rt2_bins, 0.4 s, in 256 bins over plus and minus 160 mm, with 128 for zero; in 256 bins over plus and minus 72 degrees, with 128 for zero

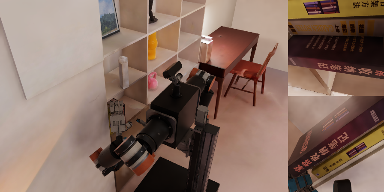R 436 -77 62, 87 2 49, -10 -97 21, 141, tips -101 -34 150, -163 -199 128, -134 -218 125, -105 -236 123. L 467 2 177, 38 -64 -67, 80 -14 59, 145, tips -104 35 147, -156 204 127, -128 224 125, -100 244 121. Base. Head 0 35. Camera -440 1184 1396, 43 -70 -56, -85 -53 0

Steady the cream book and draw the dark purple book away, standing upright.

0 149 149 135 147 144 129 2 128 128 128 129 129 129 128 128 128 128 128 128 128 128 128 128 128 128 1 128 128 128 128 128 128 128 128 128 128 128 128 128 128 128 128 128
